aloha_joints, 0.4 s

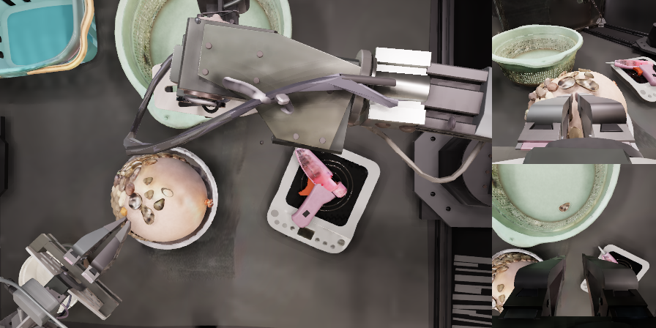R joints -10 7 -5 -6 88 78, 89 -86 219, 9 1 -100, 6 -100 0, 18. L joints -46 14 32 75 80 -134, -85 94 152, 72 -64 -27, -66 -75 0, 2. Camera 22 -132 689, -3 8 -100, 0 -100 -8
[-0.809, 0.244, 0.567, 1.308, 1.392, -2.337, 0.03, -0.183, 0.125, -0.093, -0.112, 1.536, 1.368, 0.27]

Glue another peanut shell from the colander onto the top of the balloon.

[-0.808, 0.237, 0.563, 1.304, 1.394, -2.327, 0.04, -0.180, 0.115, -0.076, -0.119, 1.531, 1.365, 0.26]
